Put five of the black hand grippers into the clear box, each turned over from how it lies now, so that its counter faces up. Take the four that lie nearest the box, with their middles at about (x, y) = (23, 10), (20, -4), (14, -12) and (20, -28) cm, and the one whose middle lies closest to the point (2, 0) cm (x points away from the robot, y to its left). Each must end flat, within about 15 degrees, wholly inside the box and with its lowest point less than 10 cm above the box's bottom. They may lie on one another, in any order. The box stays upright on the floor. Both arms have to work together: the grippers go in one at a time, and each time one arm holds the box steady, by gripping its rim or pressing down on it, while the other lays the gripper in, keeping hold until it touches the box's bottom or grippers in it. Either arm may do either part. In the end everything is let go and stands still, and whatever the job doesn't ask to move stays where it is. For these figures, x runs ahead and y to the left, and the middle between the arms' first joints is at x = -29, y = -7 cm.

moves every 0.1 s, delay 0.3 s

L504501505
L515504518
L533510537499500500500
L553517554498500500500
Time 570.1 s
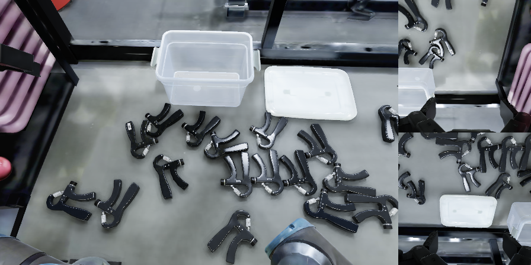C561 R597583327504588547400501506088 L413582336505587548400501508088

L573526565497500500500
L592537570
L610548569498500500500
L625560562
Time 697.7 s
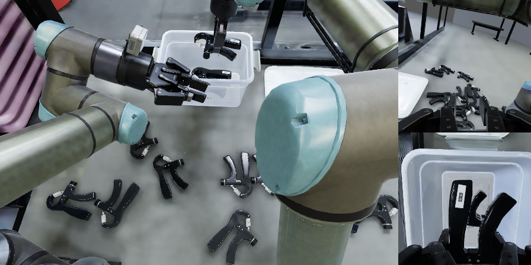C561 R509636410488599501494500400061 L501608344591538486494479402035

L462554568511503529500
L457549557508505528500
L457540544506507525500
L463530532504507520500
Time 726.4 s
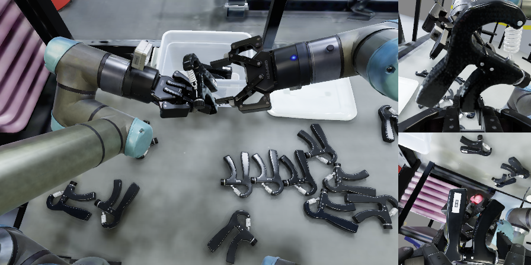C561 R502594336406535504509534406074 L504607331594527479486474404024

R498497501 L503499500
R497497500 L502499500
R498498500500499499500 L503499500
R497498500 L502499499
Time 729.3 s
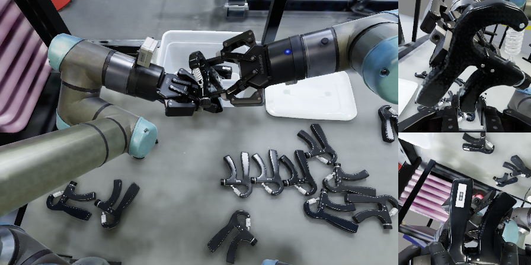C561 R500592336407536504510535407062 L506605331594527479486474404037

R514491500 L486492501
R509495500 L491495501
R504498500 L496498501
hold
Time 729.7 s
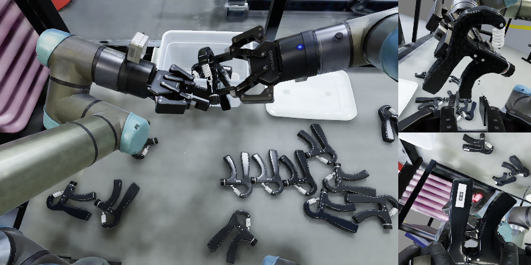C561 R505588336407536504510535407062 L501602331594527479486474404035

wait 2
R500501501499499499490
R501504504497498496490
R502509509494496492490
R503516515491495488490
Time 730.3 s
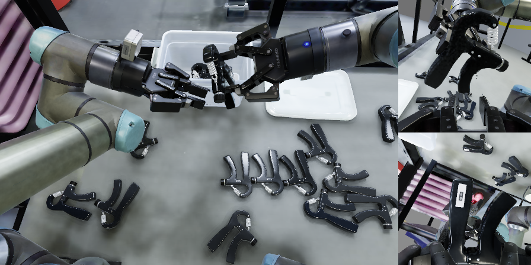C561 R506588336407536504510535407062 L500601331594527479486474404035

R505522522489494484490
R507528529488494480490
R509533538488496477490
R509538546489498474490
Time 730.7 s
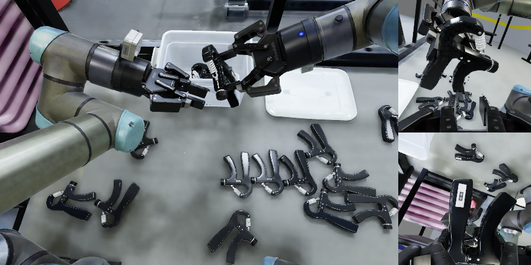C561 R507593341412548494519524405062 L500601331594527479486474404035

R509542555491501472490
R509545562493503470490
R507546569495506470490
R504546572498509471490
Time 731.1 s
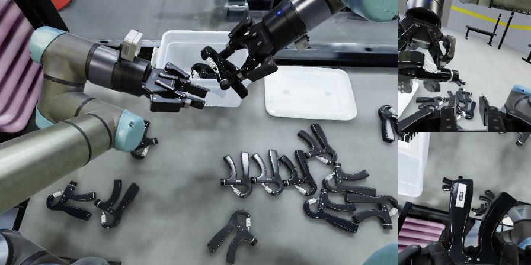C561 R510606357432571483526502404062 L500602331594527479486474404035

R500544573501511472490
R497540570504512475490
R494535566506512478490
R492530558507512482490
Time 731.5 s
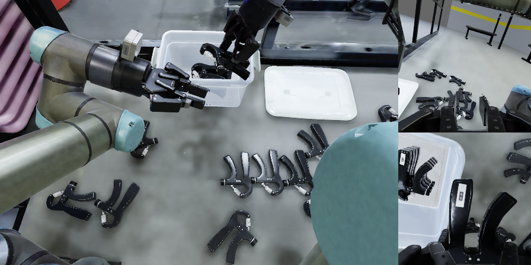C561 R513622382460591485515491402062 L500602331594527479486474404035

R491524549507511485490
R492518536505508490490
R495511522504505494490
R498504509502502498490
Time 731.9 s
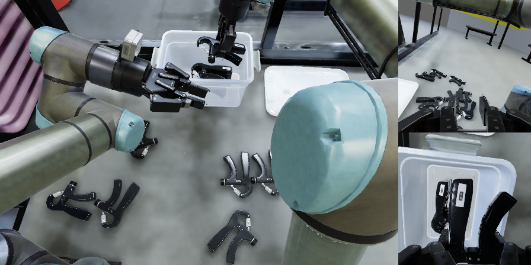C561 R511633404483598497498497400062 L500602331594527479486474404035

R499501503
hold
hold
hold
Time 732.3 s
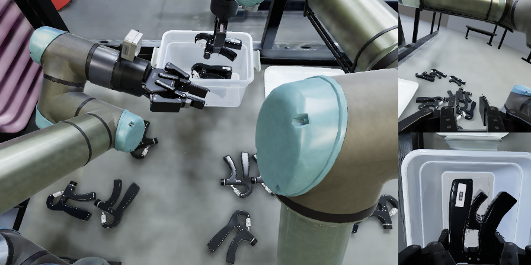C561 R509636410488599501494500400062 L500602331594527479486474404035

hold
L500503506501499501500
L501511522503497505500
L500522544507495511500
L497534563510494516500
L490544574512494521500
L481551578512496525500
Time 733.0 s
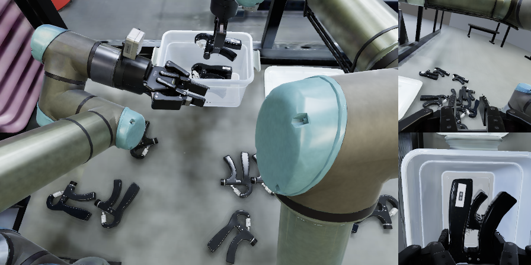C561 R509636410488599501494500400062 L500605338593533483491477403035

L471553575512499528500
L463552567511503528500
L458547556509506527500
L459539544506507524500
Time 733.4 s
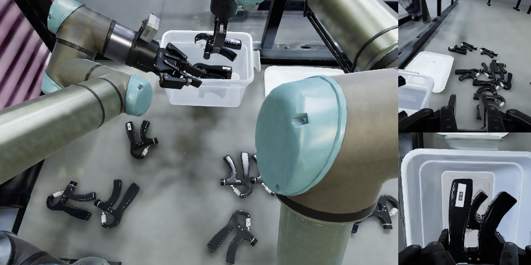C561 R509636410488599501494500400062 L495622365579561495501491400035

L464529532504506519500
L477518519502504512500
L489508508501502505500
L498502502
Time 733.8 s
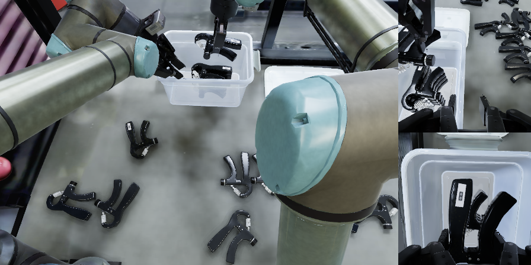C561 R509636410488599501494500400062 L480637383557582497495500400035

hold
hold
hold
L500504498
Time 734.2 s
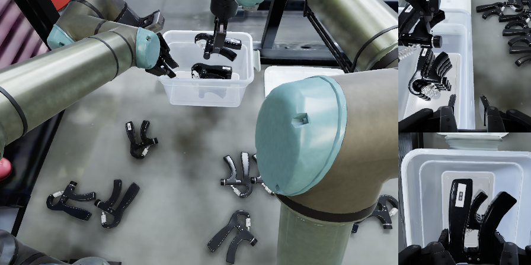C561 R509636410488599501494500400062 L478639385553585496493500400035

L500507497
L500509496
L501508497
L501507497
L501506498
L501505498
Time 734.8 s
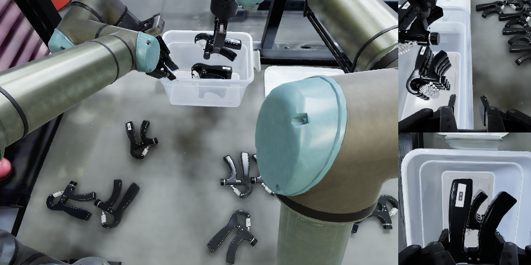C561 R509636410488599501494500400061 L477641384553585497493500400035

L501505499
L501505499
L501505500
L500505500
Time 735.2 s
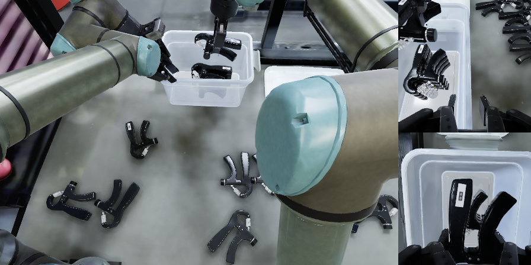C561 R509636410488599501494500400061 L478643383553585497493500400035

L500505500
L500504499
L500503499
L500503500
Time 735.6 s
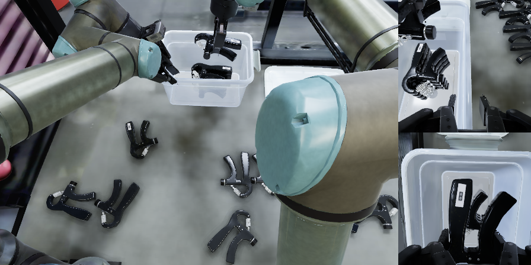C561 R509636410488599501494500400061 L478645383553585496493500400035

L501503500
L501503500
L500503499
L500503499499499500500
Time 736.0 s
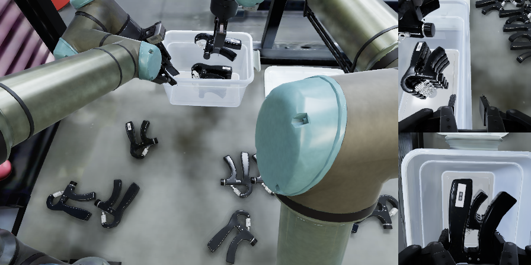C561 R509636410488599501494500400061 L478646383553585496493500400035

L500504500
L501503500
L500503500
L500502500
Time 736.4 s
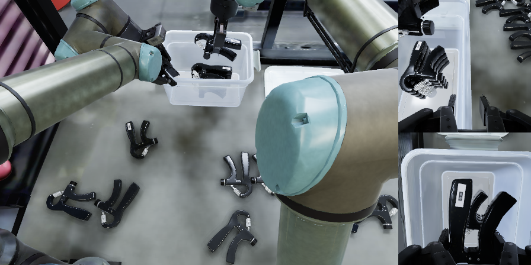C561 R509636410488599501494500400061 L478647383553585496494500400035

hold
hold
hold
hold
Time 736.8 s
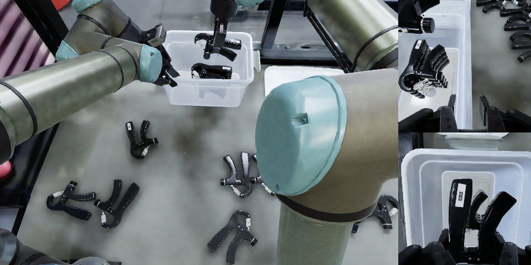C561 R509636410488599501494500400061 L478648383553585496494499400035

L500500500500500500465
L500500500500500501465
L500500500500500501465
L500500500500500501480
L501499500501500500489
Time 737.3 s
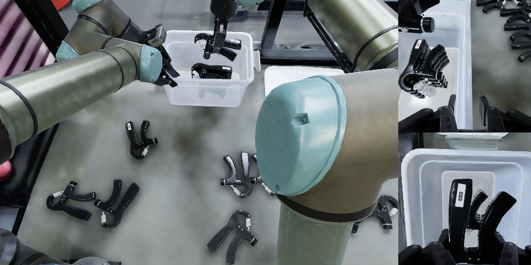C561 R509636410488599501494500400061 L478648383553585496494499400020

L501499500501500500489
R495524504499501500490 L501500500500500500489
R488568509499504501490
R485588508499505501490
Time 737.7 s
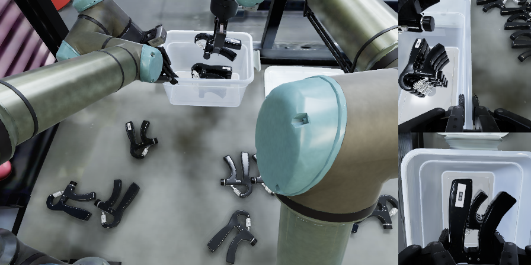C561 R509636410488599501494500400061 L478648383553585497494500400012

R490559503500503501490
R496518500
hold
hold
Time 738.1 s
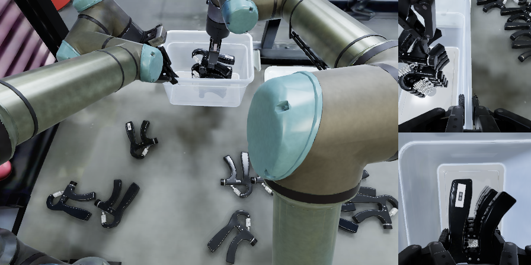C561 R505659412487599501490499401061 L478648383552585496494500400012

hold
R500502500
R501504500
R501505500
R501506499
R501505500
R501505500
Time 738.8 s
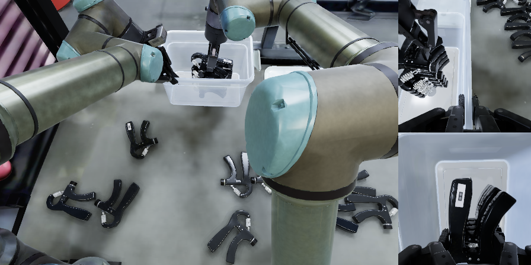C561 R505660412486599501490500400061 L478648383552585496494499400012

R500504500
R501504500
R501504500
R501504500
